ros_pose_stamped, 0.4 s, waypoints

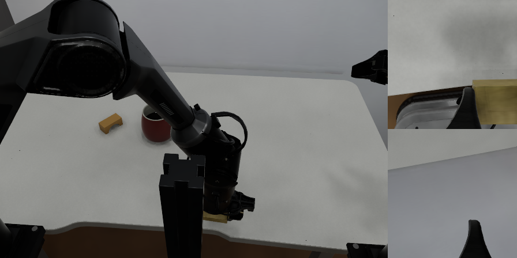R 310 -308 301, 67 47 -58, -30 88 37, 47. L 154 -37 62, 22 -1 -98, -11 -99 -1, 57. Camera -214 -17 653, 72 4 -70, 6 -100 0
right_pose: {position: {x: 0.3101, y: -0.3079, z: 0.3015}, orientation: {x: -0.066, y: 0.885, z: 0.236, w: 0.396}}
right_gripper: {position: 0.0470}
left_pose: {position: {x: 0.1537, y: -0.0375, z: 0.0623}, orientation: {x: -0.993, y: 0.053, z: -0.109, w: 0.000}}
left_gripper: {position: 0.0574}

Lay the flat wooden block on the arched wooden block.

right_pose: {position: {x: 0.3102, y: -0.3078, z: 0.3016}, orientation: {x: -0.065, y: 0.885, z: 0.237, w: 0.395}}
right_gripper: {position: 0.0480}
left_pose: {position: {x: 0.2594, y: 0.0809, z: 0.0815}, orientation: {x: -0.987, y: 0.155, z: -0.035, w: 0.033}}
left_gripper: {position: 0.0169}
